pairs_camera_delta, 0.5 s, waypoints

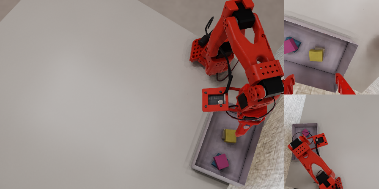R 203 46 682, -7 32 95, 11 -94 32, 47. Camera 766, 0 -31 -95

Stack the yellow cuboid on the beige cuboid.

done
